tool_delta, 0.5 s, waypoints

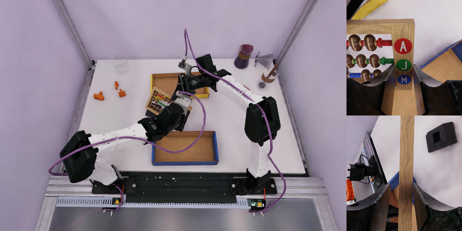R -9 776 537, -89 45 4, 39 73 56, 34. L 26 819 446, 50 52 69, 82 -2 -57, 26. Camera 966, -2 87 49, 100 2 0

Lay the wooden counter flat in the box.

R519503480498500501510 L503500500501502499474
